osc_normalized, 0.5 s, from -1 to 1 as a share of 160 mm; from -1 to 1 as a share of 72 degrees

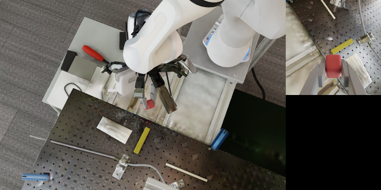R 176 338 494, -32 51 -80, 54 79 29, 25. Camera 67 625 1659, 12 -25 -96, -91 -42 0

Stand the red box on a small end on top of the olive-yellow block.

[-0.117, 0.345, -0.112, 0.079, 0.220, -0.365, 0.99]
